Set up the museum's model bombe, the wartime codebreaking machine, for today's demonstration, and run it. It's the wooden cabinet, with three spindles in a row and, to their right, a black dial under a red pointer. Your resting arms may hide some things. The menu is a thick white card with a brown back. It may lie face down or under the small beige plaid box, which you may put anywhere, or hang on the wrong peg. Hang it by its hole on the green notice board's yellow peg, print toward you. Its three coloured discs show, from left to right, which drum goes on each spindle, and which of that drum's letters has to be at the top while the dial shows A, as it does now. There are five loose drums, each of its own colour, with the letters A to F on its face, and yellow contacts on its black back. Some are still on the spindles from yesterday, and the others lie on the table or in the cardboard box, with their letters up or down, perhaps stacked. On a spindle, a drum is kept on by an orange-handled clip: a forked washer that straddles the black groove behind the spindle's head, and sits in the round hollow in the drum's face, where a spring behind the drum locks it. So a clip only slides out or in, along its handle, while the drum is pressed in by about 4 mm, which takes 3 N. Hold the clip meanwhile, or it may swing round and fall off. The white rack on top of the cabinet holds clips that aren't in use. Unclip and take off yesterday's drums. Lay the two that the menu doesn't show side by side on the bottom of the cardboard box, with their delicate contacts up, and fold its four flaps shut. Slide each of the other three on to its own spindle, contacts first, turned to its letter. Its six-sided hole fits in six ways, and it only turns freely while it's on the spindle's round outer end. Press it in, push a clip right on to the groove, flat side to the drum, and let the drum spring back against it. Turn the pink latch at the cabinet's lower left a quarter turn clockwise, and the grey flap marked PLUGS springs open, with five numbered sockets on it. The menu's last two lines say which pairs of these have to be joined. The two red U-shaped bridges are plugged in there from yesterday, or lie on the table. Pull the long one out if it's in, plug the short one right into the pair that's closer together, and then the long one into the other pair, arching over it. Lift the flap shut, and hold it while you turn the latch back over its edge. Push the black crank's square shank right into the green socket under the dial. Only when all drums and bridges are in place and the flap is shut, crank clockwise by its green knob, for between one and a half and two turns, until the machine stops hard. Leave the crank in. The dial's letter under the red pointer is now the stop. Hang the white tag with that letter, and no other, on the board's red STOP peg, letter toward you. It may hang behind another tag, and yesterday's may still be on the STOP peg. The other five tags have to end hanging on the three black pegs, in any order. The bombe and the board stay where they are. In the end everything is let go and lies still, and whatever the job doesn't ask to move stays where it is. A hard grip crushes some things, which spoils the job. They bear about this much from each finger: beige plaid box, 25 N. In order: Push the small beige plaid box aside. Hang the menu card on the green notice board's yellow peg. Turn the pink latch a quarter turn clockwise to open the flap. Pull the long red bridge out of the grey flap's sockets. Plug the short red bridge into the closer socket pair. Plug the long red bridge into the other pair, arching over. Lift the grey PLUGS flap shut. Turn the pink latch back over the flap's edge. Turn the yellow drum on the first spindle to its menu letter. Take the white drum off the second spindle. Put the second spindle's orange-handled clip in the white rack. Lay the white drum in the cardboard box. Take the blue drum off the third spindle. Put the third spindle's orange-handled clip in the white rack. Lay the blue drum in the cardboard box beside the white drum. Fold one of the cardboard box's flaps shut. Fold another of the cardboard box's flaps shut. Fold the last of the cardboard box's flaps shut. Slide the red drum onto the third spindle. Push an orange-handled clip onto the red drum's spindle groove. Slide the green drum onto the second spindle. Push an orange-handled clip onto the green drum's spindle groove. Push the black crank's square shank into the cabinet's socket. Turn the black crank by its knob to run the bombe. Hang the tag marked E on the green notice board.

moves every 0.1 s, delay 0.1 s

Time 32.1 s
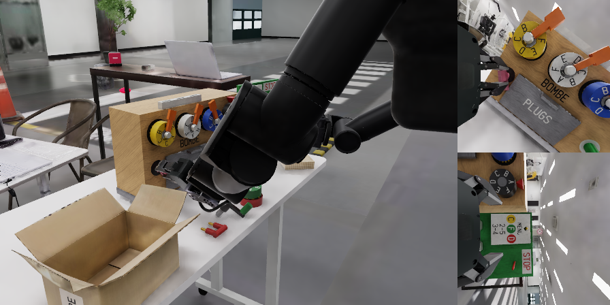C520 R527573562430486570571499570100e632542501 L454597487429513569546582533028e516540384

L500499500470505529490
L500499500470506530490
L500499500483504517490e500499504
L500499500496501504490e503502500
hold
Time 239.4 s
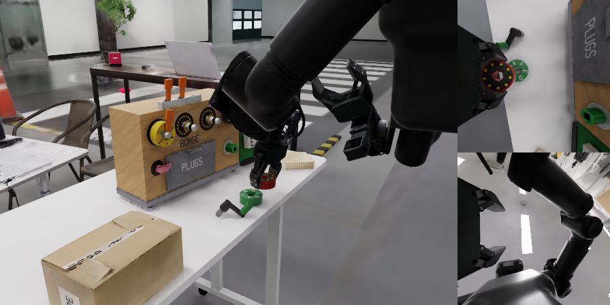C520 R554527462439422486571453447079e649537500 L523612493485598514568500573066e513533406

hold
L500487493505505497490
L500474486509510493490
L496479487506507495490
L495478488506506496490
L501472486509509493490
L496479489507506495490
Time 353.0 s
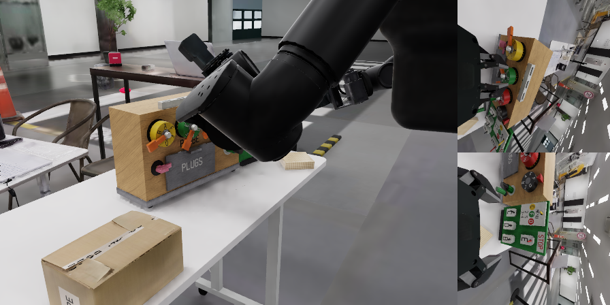C520 R554571558435542563566490574106e662503527 L476556491452551572560459569034e507532367

R501498501
R500498501
R500498501
R500498501
hold
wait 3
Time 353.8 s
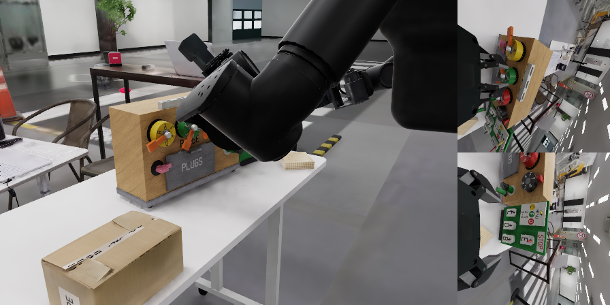C520 R554571558435541564566490574106e662503527 L476556491452551572560459569034e507532367

hold
hold
hold
hold
hold
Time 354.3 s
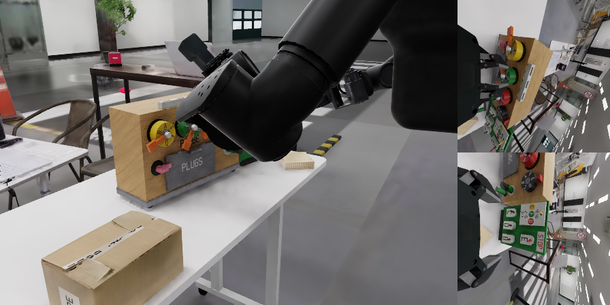C520 R554571558435541564566490574106e662503527 L476556491452551572560459569034e507532367

hold
hold
hold
hold
hold
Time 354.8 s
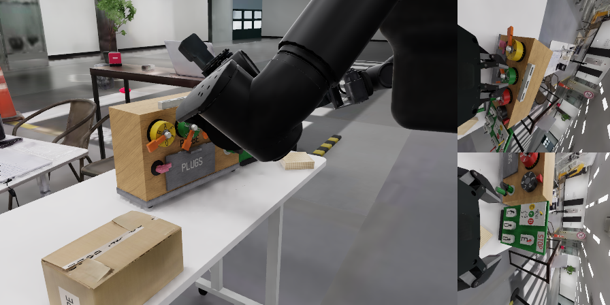C520 R554571558435541564566490574106e662503527 L476556491452551572560459569034e507532367

done
